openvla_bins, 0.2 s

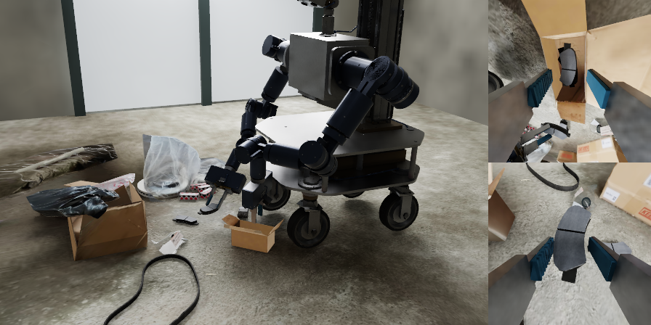R -127 173 2016, -40 83 -39, -90 -26 36, 43. L 48 200 1819, 0 87 50, -47 44 -77, 45. Camera 944, 0 -94 -34

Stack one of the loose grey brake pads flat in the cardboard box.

131 114 96 131 91 129 0 112 111 121 109 159 153 119
